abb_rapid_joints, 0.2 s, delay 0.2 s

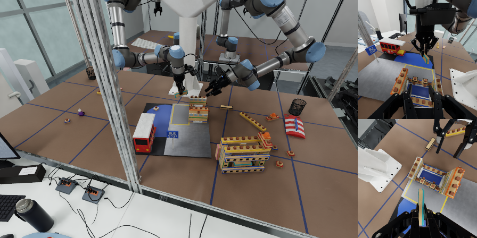R joints 30 -30 88 -110 121 -61, 381 56 193, -19 3 -98, 79 59 -14, 16. L joints -30 -87 -111 -166 -107 -22, 342 233 196, 21 -73 -65, -93 -35 9, 53. Camera 1442 365 842, -75 -23 -62, -29 96 0
T_ROB_R: MoveAbsJ [29.7,-29.6,88.3,-110.4,120.9,-60.5], vmax, fine, tool0;
T_ROB_R: g_MoveTo 16.0;
T_ROB_L: MoveAbsJ [-30.2,-87.1,-111.0,-166.4,-107.0,-21.8], vmax, fine, tool0;
T_ROB_L: g_MoveTo 52.6;

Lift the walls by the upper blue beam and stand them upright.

T_ROB_R: MoveAbsJ [22.9,-21.4,81.6,-109.6,109.0,-97.9], vmax, fine, tool0;
T_ROB_R: g_MoveTo 0.0;
T_ROB_L: MoveAbsJ [-27.8,-89.9,-99.4,-170.9,-106.9,-10.6], vmax, fine, tool0;
T_ROB_L: g_MoveTo 52.2;
